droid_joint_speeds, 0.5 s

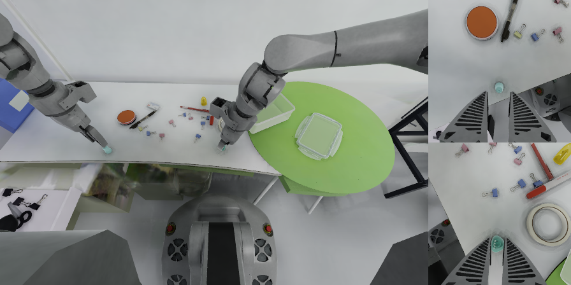R joints 36 -38 -107 -115 118 -52 -39, 405 -8 31, 14 20 -97, 82 -58 -1, 25. L joints -60 85 123 -107 -75 77 -13, 391 453 77, 0 0 -100, -42 -91 0, 46. Base. Head 0 57. Camera 45 25 608, 54 0 -84, 0 -100 0

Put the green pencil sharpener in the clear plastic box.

[0.09, -0.02, 0.03, -0.05, 0.12, -0.04, -0.05, 0.85, 0.00, 0.00, 0.00, 0.00, 0.00, 0.00, 0.00, 0.62, 0.000, 0.000, 0.000, 0.00, 0.00]
